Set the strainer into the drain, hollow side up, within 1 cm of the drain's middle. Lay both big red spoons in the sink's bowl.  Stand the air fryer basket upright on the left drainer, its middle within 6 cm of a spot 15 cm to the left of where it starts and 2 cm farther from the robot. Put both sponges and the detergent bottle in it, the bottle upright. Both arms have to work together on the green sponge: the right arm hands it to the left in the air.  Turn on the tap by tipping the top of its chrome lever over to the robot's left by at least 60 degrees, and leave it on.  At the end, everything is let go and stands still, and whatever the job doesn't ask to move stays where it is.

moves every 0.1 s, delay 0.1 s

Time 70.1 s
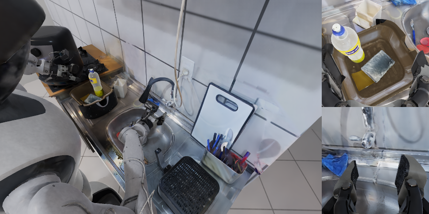C546 R504667404558514580580506441059e481655273 L381639453580548536542499409106e314547382

hold
hold
hold
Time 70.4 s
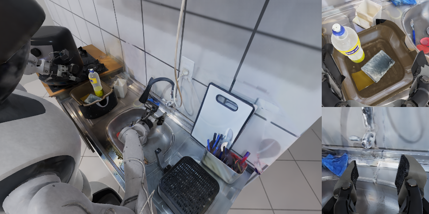C546 R504667404558514580580506441059e481655273 L381639453580548536542499409106e314547382

done
